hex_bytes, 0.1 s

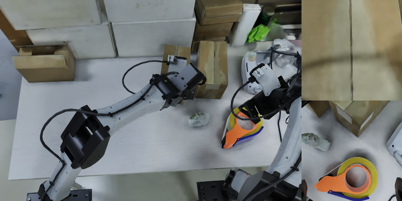R 304 776 341, -31 87 39, 80 2 60, 98. L 77 890 450, 7 80 60, 99 1 -12, 95. Camera 990, 0 92 40, 100 0 0

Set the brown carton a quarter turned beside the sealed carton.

8008008008008008000007F28058147FD7F97FF23E
